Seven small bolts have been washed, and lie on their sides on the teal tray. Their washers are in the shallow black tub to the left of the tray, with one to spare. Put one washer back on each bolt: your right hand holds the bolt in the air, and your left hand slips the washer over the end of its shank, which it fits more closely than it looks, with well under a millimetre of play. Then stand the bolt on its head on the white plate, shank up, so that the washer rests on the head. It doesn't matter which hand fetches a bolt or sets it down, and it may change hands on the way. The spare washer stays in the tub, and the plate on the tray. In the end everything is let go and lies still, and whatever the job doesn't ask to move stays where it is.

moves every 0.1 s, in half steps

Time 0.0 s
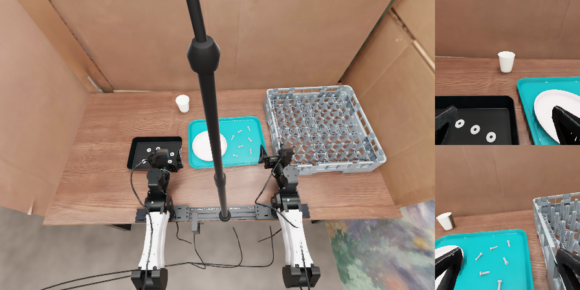C561 R559703363485504599598516514090 L444707361505511599600495496090

R492506506486500507460 L498506504488498493460
R483512514472502516460 L497512509477498487460
R476504518464504522467 L495506511468496481464
R482482519468512524484 L493484512473494477482
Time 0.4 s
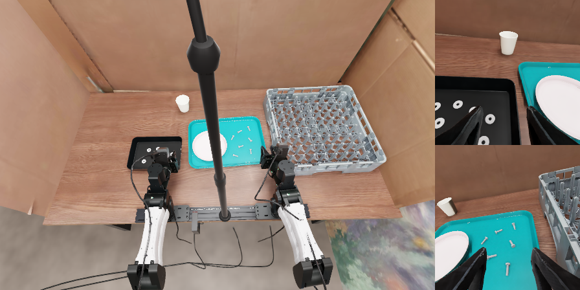C561 R554710364481523595596524513038 L443714361504529596599489499037

R486474522470516527492 L496474515477492477492
R487476523470520527500 L497478517475492478500
R487478523470522527500 L495482518474490476500
R485476524470522527500 L493480519475490478500
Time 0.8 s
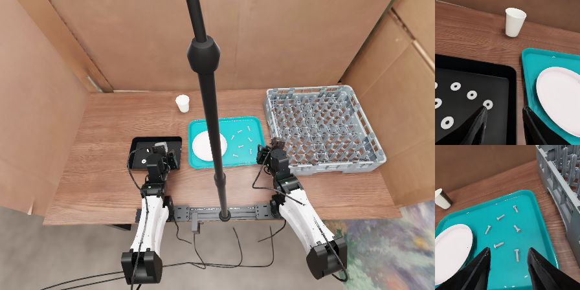C561 R550712366484544588594535499034 L442716363503548588598480507033

R485476527470524527500 L493480519475488478500
R480474531472524526500 L495480521475488478500
R477476530472524526500 L496480522477486480500
R474478530472526526500 L494480523477484480500
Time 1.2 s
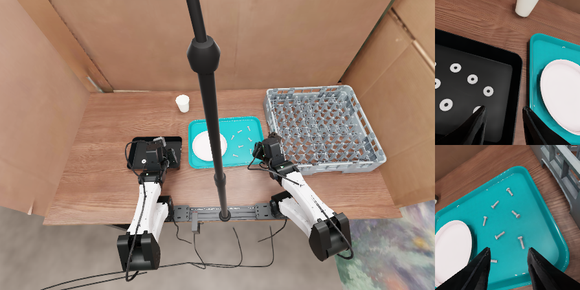C561 R547716369487564575589541480034 L442718364503566575594473519033

R474474530473528525500 L495480525478482481500
R471476532472528523500 L493480526476480482500
R472478533474530522500 L491484526476478485500
R469480533473530521500 L492480527478478486500
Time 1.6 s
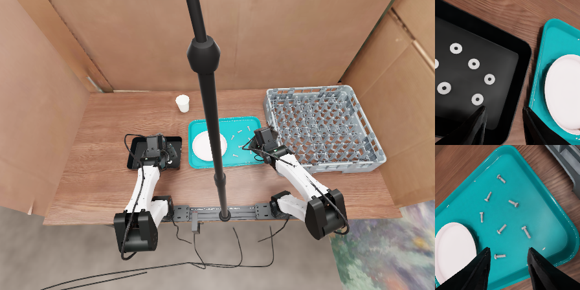C561 R543717371491579561581541459034 L441721365504580560590471533033

R468482531472530519500 L490484528477476487500
R465484533472530519500 L490486528476476490500
R462484533472530519500 L488488529476474492500
R459488532472530519500 L487490528476474492500
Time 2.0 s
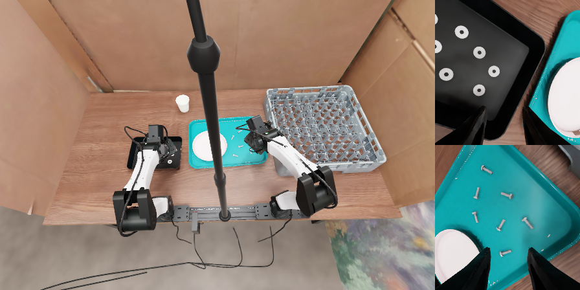C561 R540719374496590543571533438034 L441723367504591542583474549033

R459488532472532516500 L486492529477474494500
R458492531471532515500 L488494529475474495500
R456494532472532512500 L488498529474474498500
R456498532471534510500 L487502531476472500500
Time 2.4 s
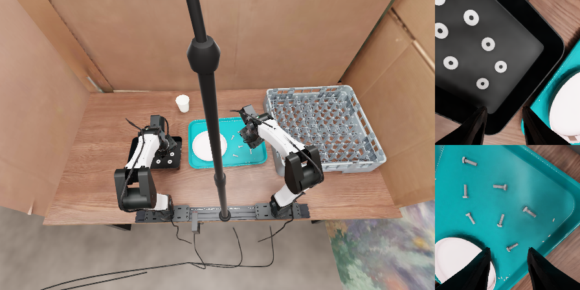C561 R536720377499597523559519421034 L440725368503597523576483563033

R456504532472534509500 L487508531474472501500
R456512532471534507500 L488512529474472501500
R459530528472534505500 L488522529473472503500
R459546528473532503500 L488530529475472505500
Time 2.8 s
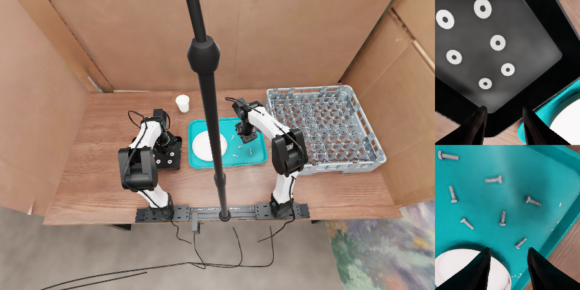C561 R531725381501600504544503410034 L438730371502600504567496574033

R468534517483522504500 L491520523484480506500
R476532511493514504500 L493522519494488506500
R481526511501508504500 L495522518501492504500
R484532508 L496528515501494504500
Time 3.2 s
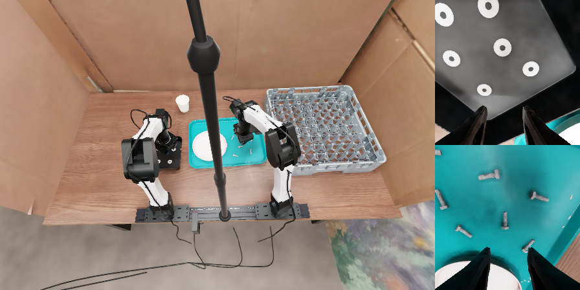C561 R529731383500600499537499407034 L438735372501600498561501579033

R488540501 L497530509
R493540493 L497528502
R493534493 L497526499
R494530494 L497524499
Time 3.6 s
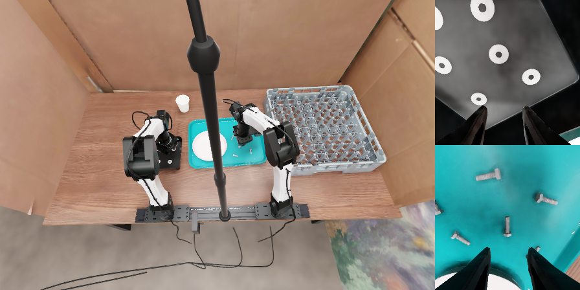C561 R529736383500600499536499407034 L438738373501600498560501580033

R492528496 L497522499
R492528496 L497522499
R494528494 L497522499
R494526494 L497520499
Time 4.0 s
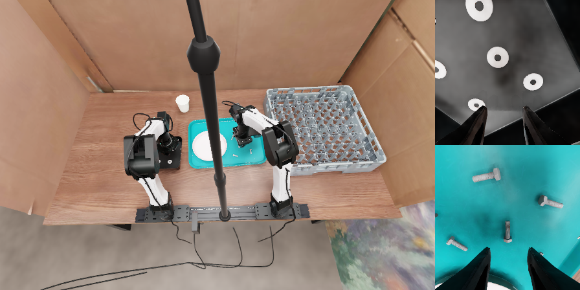C561 R529739383500600499536499407034 L438741373501600498560501580033

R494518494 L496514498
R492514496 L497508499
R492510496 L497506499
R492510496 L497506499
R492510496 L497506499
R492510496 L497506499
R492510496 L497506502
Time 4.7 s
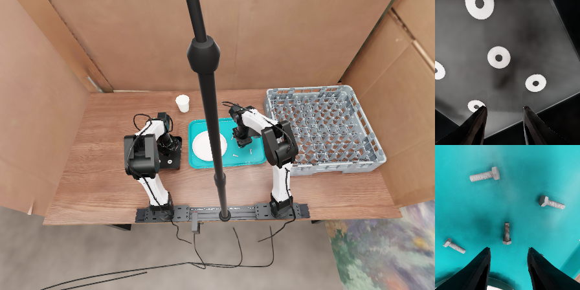C561 R528740383500600498536498407034 L438742373501600498560501580033

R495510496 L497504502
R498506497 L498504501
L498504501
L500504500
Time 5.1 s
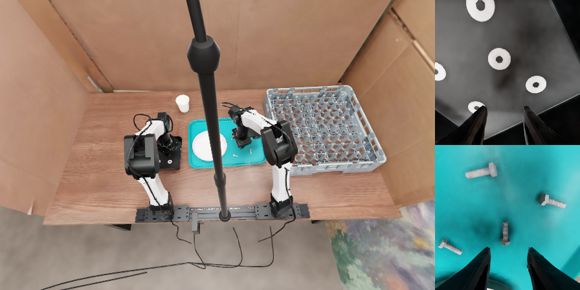C561 R528741383500600497536497407034 L437742373500600498560501580033

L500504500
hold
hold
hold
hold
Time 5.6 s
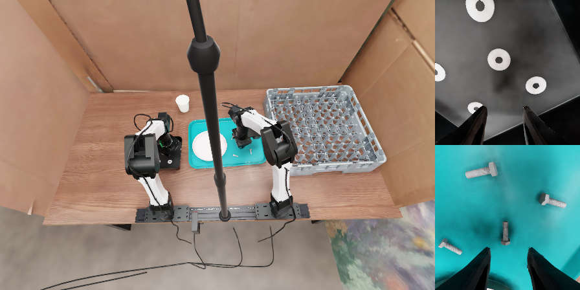C561 R528741383500600497536498407034 L437742373500600498560502580033

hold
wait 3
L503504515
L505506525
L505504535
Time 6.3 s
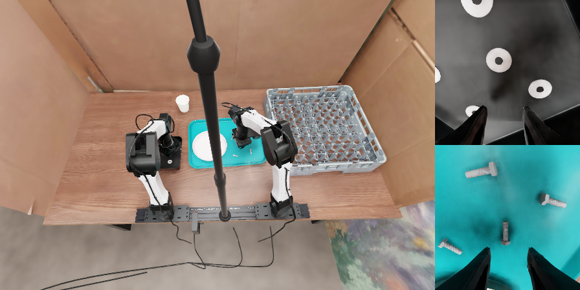C561 R528741383500600497536498407034 L438745373499600495560505580033

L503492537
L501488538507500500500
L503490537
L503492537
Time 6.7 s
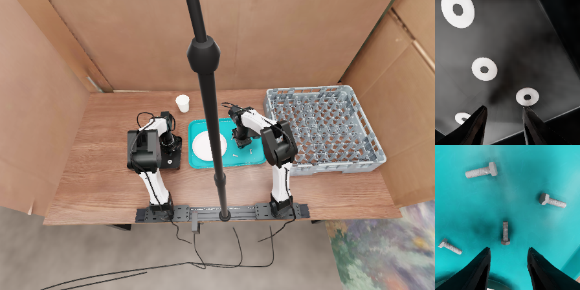C561 R528741383500600497536498407034 L438746376499600495561504579033

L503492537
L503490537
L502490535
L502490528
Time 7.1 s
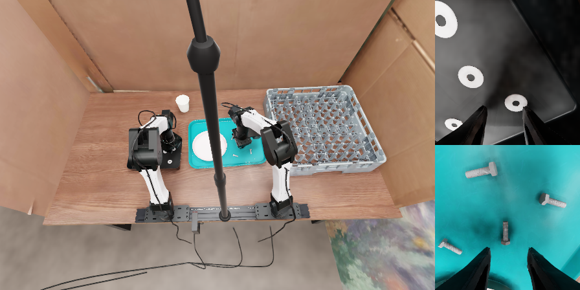C561 R528741383500600497536498407034 L439746379499600496561504579033

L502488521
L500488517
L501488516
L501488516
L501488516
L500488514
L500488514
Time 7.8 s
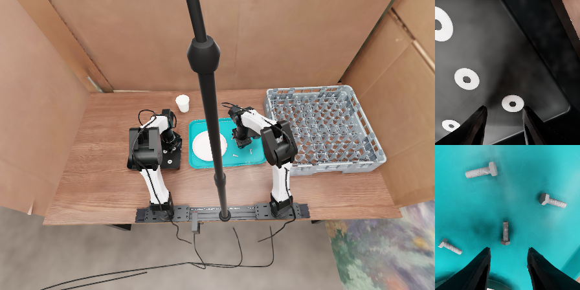C561 R528741383500600497536498407034 L439746380499600496560503580033

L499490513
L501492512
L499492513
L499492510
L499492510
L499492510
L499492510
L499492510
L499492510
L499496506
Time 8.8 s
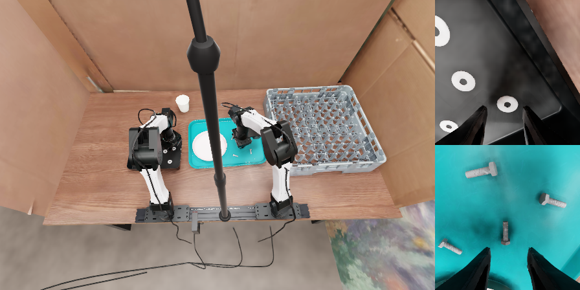C561 R528741383500600497536498407034 L439745382499600498561502580033

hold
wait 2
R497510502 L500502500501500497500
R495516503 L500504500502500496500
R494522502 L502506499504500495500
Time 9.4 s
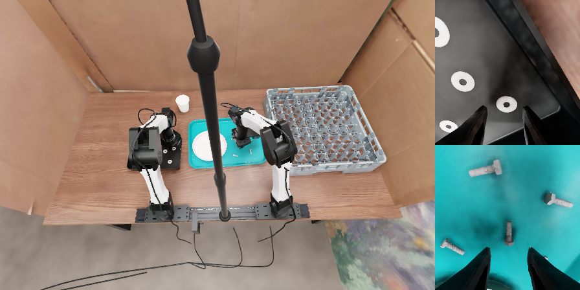C561 R527742383500600498536499407034 L439745382499600499561501580033

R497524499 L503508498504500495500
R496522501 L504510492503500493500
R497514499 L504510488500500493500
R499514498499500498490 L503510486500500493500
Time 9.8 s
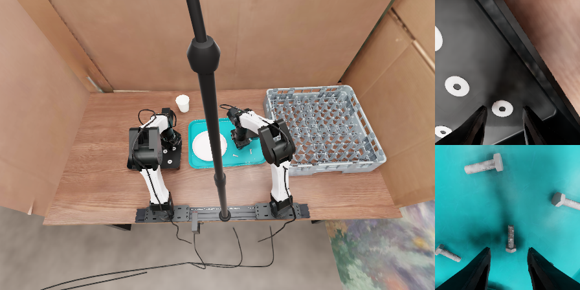C561 R527745384500600498536498407032 L439746383500600501560499580033

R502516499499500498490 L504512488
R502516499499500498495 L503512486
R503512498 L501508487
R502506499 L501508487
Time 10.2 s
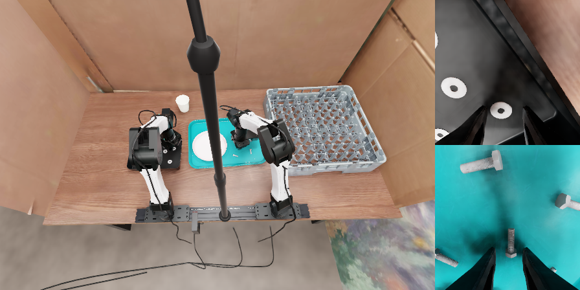C561 R527746383500600498536498407025 L439746383500600502560499580033

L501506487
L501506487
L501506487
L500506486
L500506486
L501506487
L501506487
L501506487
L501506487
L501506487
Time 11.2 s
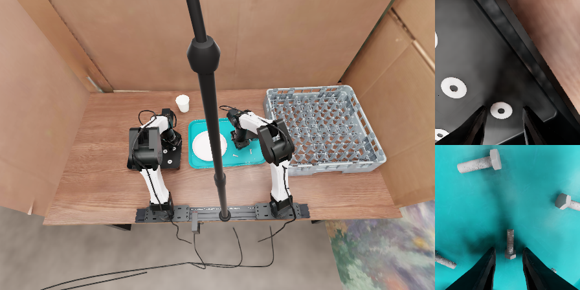C561 R527747383500600497536497407025 L439747383500600501560499580033

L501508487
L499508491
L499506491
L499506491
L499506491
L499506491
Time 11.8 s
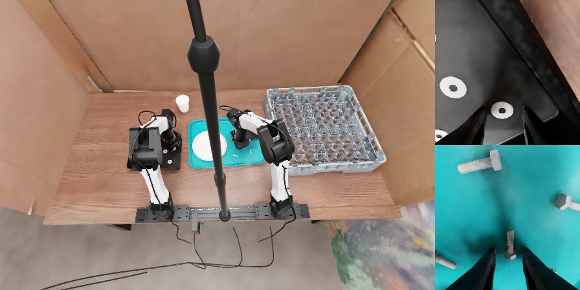C561 R527747383501600497536497407025 L440747383501600502560498580033

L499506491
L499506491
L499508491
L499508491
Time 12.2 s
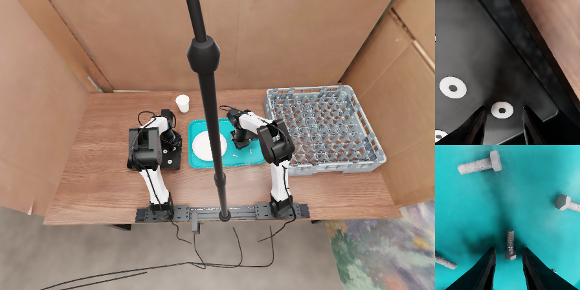C561 R527747383501600498536497407025 L440747383502600502560497580033

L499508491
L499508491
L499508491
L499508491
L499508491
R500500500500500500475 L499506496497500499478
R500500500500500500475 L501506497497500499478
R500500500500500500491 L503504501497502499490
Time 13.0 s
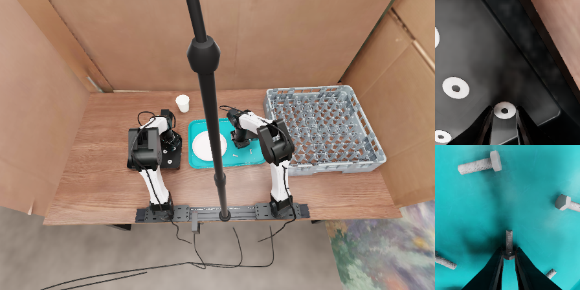C561 R527747383501600498536497407010 L439747383502600502560498580020

R500500500500500500491 L503504501497502499491
R500500500500500500491 L504502502497502499491
R500498500 L503502501497502499491
R500492500 L504494502
R500484500 L504486502
R498482501 L503484505
R498480504 L503482508
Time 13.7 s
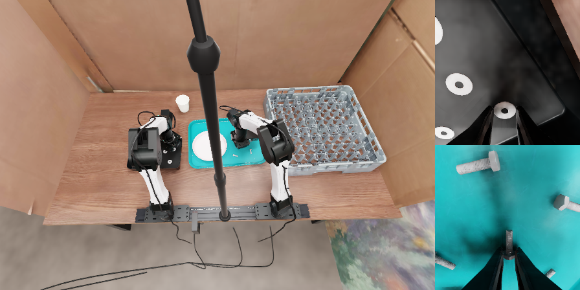C561 R527747383501600497536497407010 L439747381502600500560499580020

R496478505 L502480513
R496476508 L501480516
R497460509 L501460516
R495444511 L502442518
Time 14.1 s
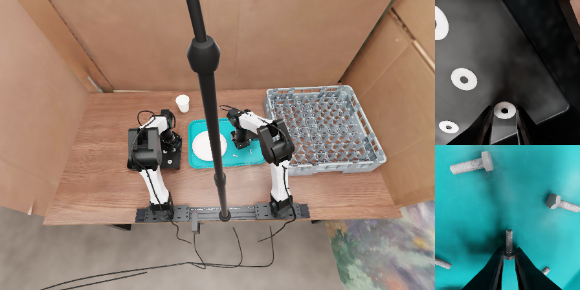C561 R527746382502600495536494407010 L439746380502600497560501580020

R495448513505454504491 L505422521507500500490
R492456517507406507491 L508406526512500499490
R493464514507368507491 L522396526511498495490
R495464513507348507491 L538392525510498491490
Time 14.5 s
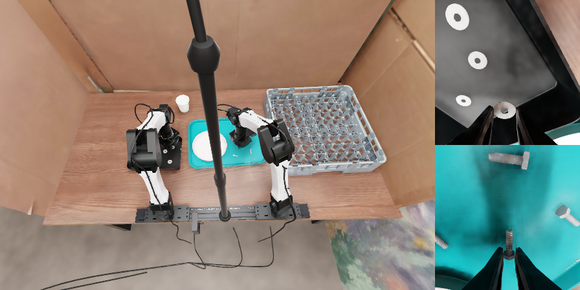C561 R527744382503600494570494429010 L440736380504600493560503580020

R495464513507340507491 L560404517506494484490
R496464512507336507491 L578416512501494480490
R496466512507376507491 L567436513503494483490
R497464514507376507491 L573450511501492480490
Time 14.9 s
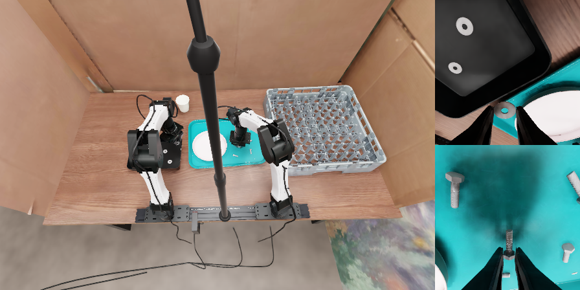C561 R527744381503600495600497491010 L449727380512599491559501581020

R497464514507368507491 L580458501494490477490
R497466514507392507491 L570464504495492482490
R489458505517424518491 L577470504493490478490
R482450495525452529491 L585474498487490477490
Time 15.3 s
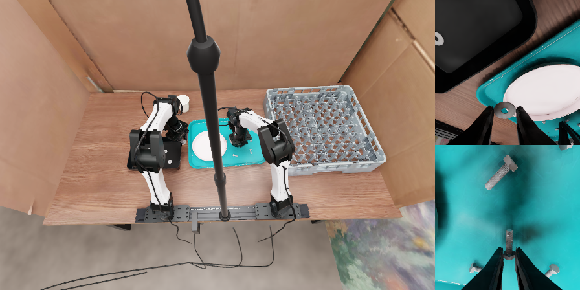C561 R527744382501600499593500538010 L459723379522597487556499583020

R486450490521470527491 L571480498489492481490
R481448479520476533491 L577478499488492479490
R474456476521478539491 L583474497487490477490
R473458463522478543491 L598472495483490475490
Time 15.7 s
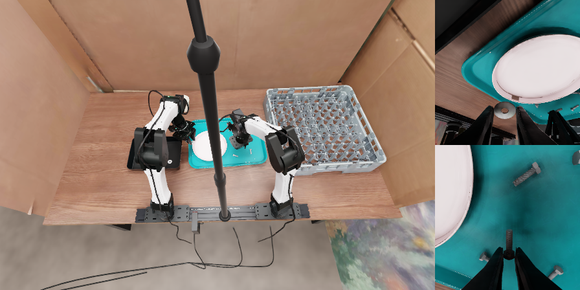C561 R524740379486598511587507549010 L469721377532593481554499584020

R470454462524478546491 L604472490481490472490
R472454461524478546491 L604472490481490472490
R470458460526478545491 L601470490478490471490
R470460460526478545491 L600474488480490475490
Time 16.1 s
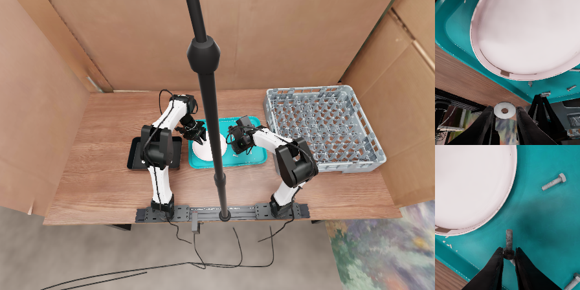C561 R520737375465590524580516558010 L484719375544586473551501586020

R471462457527478544491 L599478489482490476490
R471464457527480544491 L593484491486492483490
R474468457524480539491 L583490495491494487490
R480472463518484531491 L564492498494494492490
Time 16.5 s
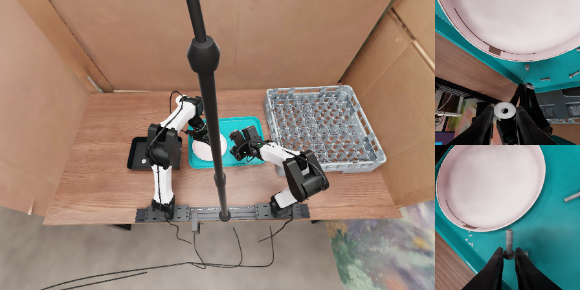C561 R516735370446577534571521567010 L496719373550581469550502587020

R480474467516486528491 L554494498494494494490
R480472470518486527491 L547498498495496496490
R483472471517486525491 L544500497496496498490
R485474474513488523491 L538500496
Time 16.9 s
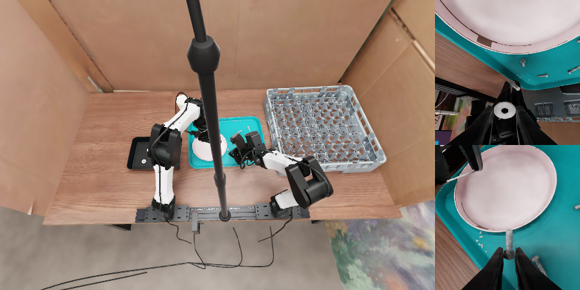C561 R514733367437567539566521572010 L501719372552580470548502587020

R488478479508490516491 L533500495
R492480484503492512491 L532500493
R492480488502494511491 L530502492
R492478491504494509491 L530504492494500499490
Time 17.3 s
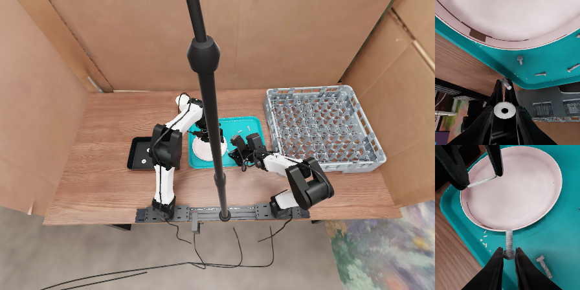C561 R514733366435565539565521573010 L504720372552580471548501588020

R492478491504494509491 L526504492494500499490
R493478490504494509491 L522502493
R493480490504494509491 L518500495
R494480492503494508491 L517498496
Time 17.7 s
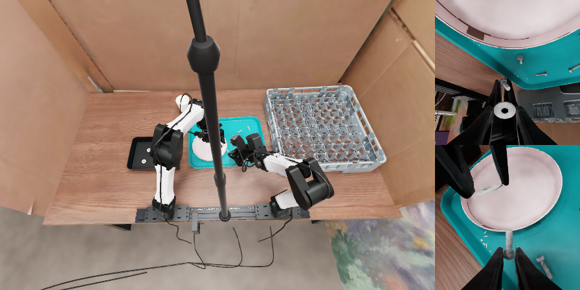C561 R514733366435565539565521573010 L505720372552580470548502588020

R494480492503496508491 L516498494
R493478493503496508491 L516498494
R494480492503496508491 L516498494
R494478492503496508491 L516498494
R494480492503494508491 L516498494
R494480492503494508491 L512498497
